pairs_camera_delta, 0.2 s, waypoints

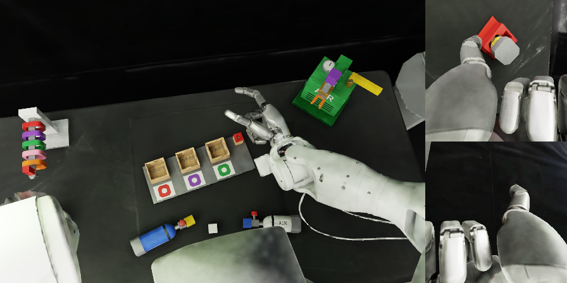R 48 -84 960, -96 -28 8, -23 56 -80, 95, tips -67 -41 200, -68 -153 198, -27 -76 100, -7 -79 93, 14 -82 85. L -398 194 874, -41 56 72, -60 -76 24, 97, tips -59 42 196, -62 157 195, -26 77 99, -6 78 94, 16 80 88. Camera 1028, 0 -33 -94

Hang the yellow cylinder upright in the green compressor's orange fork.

L: position x=-2 y=+5 z=+7 rotation rx=-0.1 ry=-0.1 rz=+0.0 grip=-20 thumb thumb_x=+4 thumb_y=+10 thumb_z=+2 index index_x=+5 index_y=-12 index_z=+3
